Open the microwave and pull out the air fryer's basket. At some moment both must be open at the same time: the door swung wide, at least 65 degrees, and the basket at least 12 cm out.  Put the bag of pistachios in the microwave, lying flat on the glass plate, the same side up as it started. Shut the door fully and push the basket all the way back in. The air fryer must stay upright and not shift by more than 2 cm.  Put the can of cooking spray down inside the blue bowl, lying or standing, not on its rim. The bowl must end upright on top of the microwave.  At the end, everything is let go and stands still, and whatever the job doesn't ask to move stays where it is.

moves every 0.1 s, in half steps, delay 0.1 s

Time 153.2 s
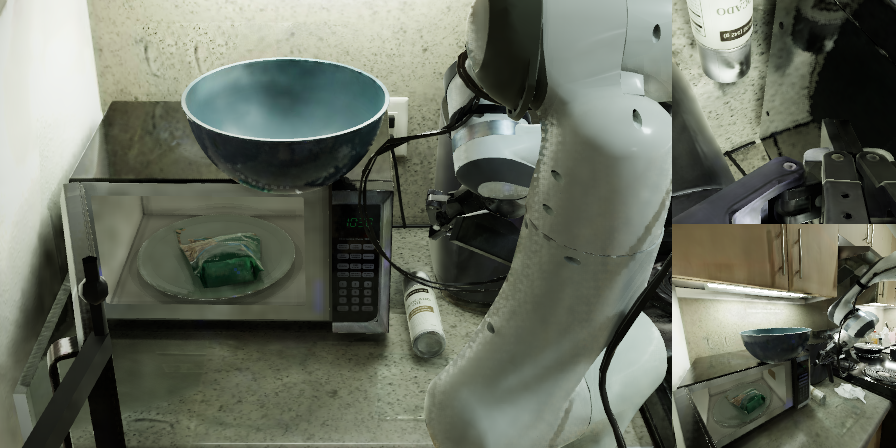C531 R536686554456571555412453490000e553566434

hold
hold
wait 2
R501524490497500495540
R502550482492500488540
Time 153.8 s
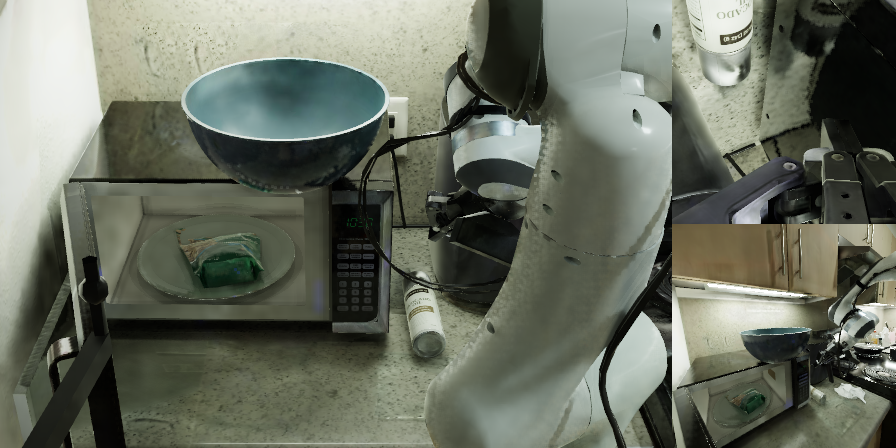C531 R536686553456571554412453490004e553566435

R503582472488500482540
R507608470485502474540
R510622467482502469540
R511628469481502467538
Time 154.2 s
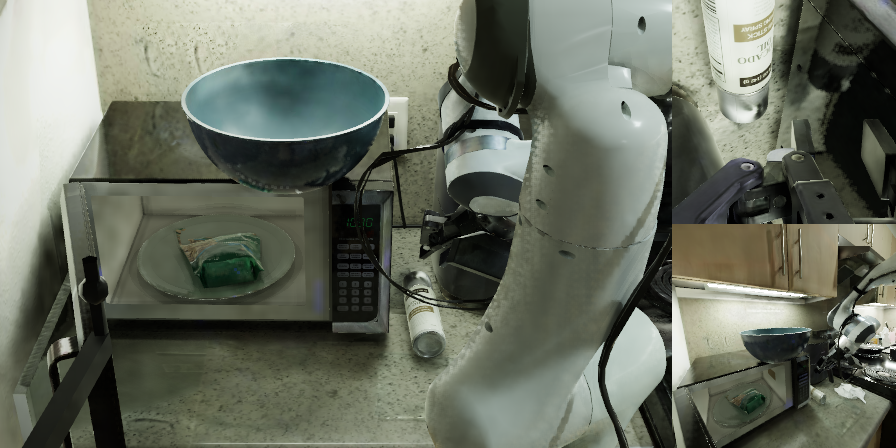C531 R536695549459576551410457492035e550567438

R511620474482500469529
R513608480486502471521
R514572496490502478512
R514542507495502482500
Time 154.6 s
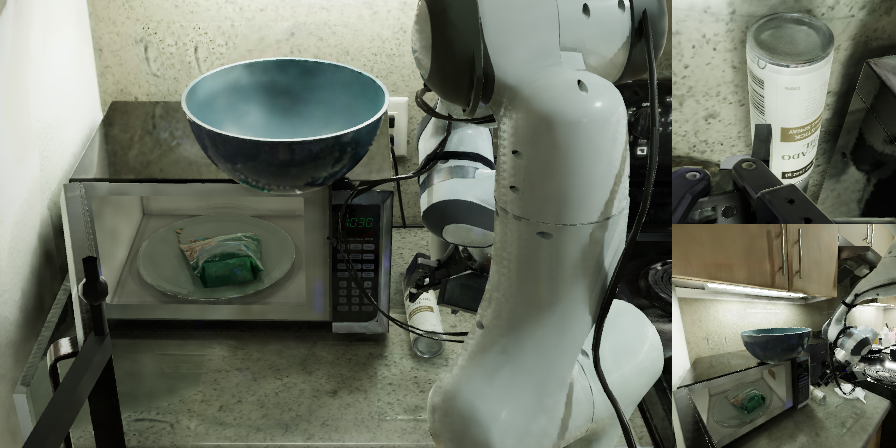C531 R536713542469584544405468494069e542570448

R511518514499502487500
R511506517501502490500
R509502513500502493500
R509502511500504493500
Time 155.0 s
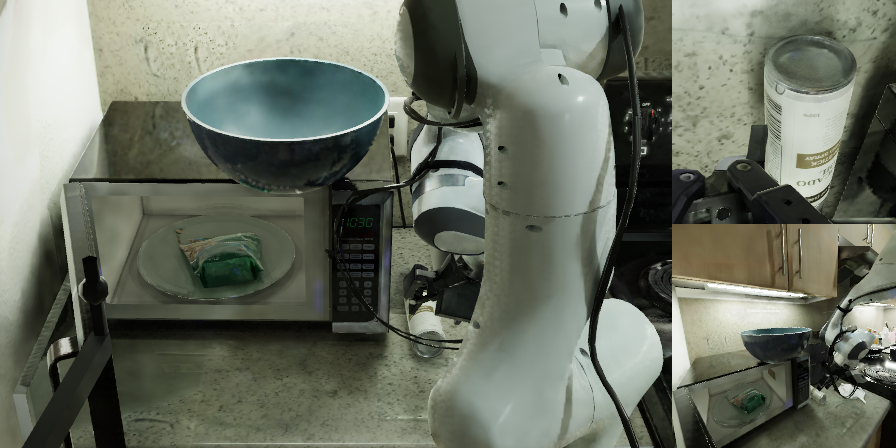C531 R537715542471586543405471494069e539571451

R505504508501502494500
R503506505
R502506503
R504504502
